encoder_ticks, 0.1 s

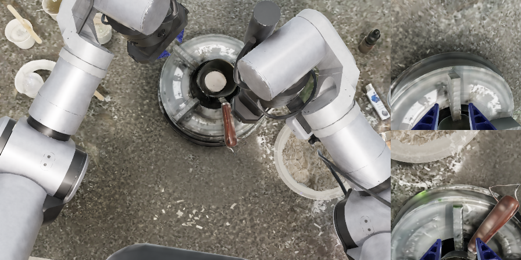R joints -65 -27 31 -83 -53 108 85, 434 -90 132, 1 0 -100, -80 60 0, 34. L joints -69 14 -8 -57 31 96 12, 534 74 129, 21 -15 -97, 79 -56 26, 31. Camera 140 -26 1048, 25 4 -97, 14 -99 0
1308,1739,2405,1109,1446,3274,3017,34,1264,2213,1952,1402,2400,3145,2181,31

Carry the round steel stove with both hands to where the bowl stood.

1331,1743,2420,1123,1462,3242,3005,33,1259,2198,1944,1461,2392,3093,2195,30
